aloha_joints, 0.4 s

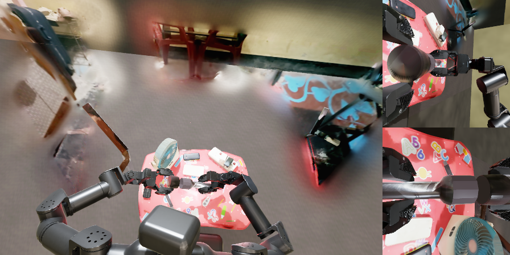R joints -14 -40 32 -102 4 17 68, 365 -95 114, -6 68 -73, 100 9 0, 33. L joints -41 64 -75 -107 42 -4 -34, 351 54 200, 9 -90 -42, -99 -10 1, 68. Camera 72 -39 1336, 49 2 -87, 8 -100 2
[-0.717, 1.119, -1.316, -1.872, 0.736, -0.068, -0.589, 0.82, -0.251, -0.701, 0.560, -1.777, 0.071, 0.302, 1.192, 0.40]

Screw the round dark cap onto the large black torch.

[-0.713, 1.067, -1.324, -1.834, 0.722, -0.070, -0.585, 0.33, -0.251, -0.701, 0.559, -1.778, 0.070, 0.302, 1.192, 0.00]
